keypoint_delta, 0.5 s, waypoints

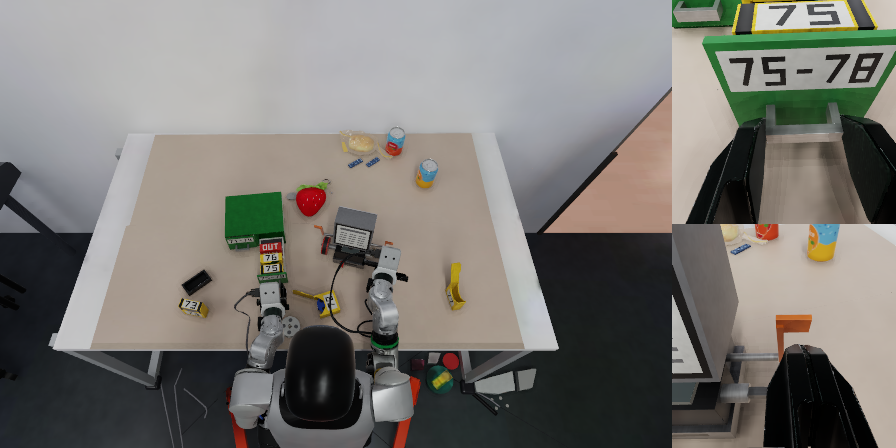R 165 984 492, 23 33 92, 97 0 -24, 0. L -155 1076 426, -10 42 90, 99 0 11, 40. Camera 1107, 2 86 51, 100 -2 0

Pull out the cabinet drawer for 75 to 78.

R500500500496500501505500499 L503505490494504498503504499
